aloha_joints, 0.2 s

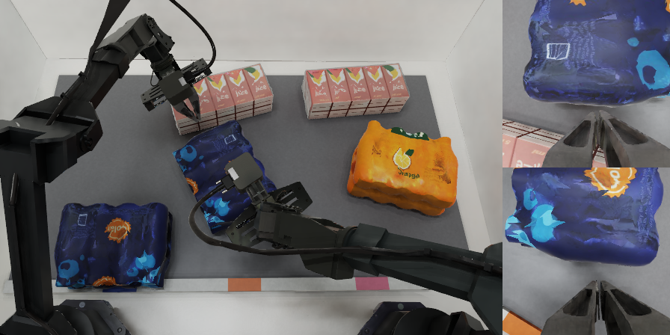R joints 56 0 43 -34 29 49, 235 -25 156, 41 18 -90, 56 -82 9, 0. L joints -11 43 -25 -28 89 149, 453 110 146, -35 -41 -84, -47 86 -23, 0. Camera 5 -2 852, 42 -1 -91, 0 -100 1
[-0.194, 0.752, -0.429, -0.493, 1.552, 2.593, 0.00, 0.984, -0.006, 0.756, -0.593, 0.509, 0.861, 0.00]

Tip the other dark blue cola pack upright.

[-0.192, 0.750, -0.420, -0.492, 1.547, 2.596, 0.00, 1.049, -0.018, 0.824, -0.754, 0.444, 1.196, 0.00]
